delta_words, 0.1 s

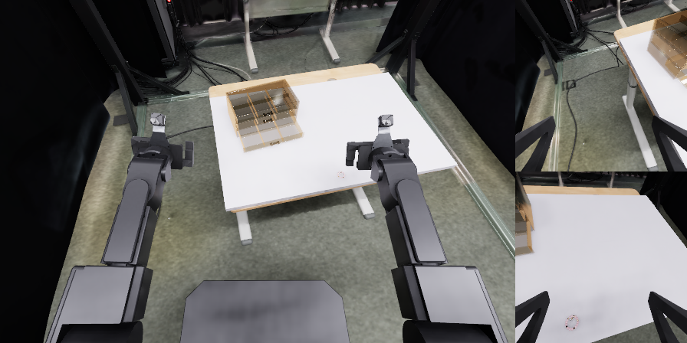R 311 517 385, 12 55 83, 99 -15 -4, 99. L -244 510 388, -8 53 84, 99 15 0, 99. Base. Camera 689, 0 86 50, 100 0 0

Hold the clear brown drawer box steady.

L right 0 B510499503
